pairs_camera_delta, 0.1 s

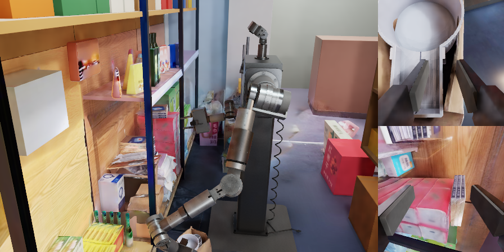R -33 -18 2087, -93 14 34, -24 -93 -26, 57. L -14 555 1434, 28 49 83, 90 18 -41, 27. Camera 1155, 0 -94 -34

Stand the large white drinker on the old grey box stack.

R: position x=+0 y=+0 z=+0 rotation rx=-0.1 ry=+0.0 rz=+0.0 grip=-1 | L: position x=-1 y=+4 z=+4 rotation rx=+0.0 ry=+0.0 rz=+0.0 grip=-1
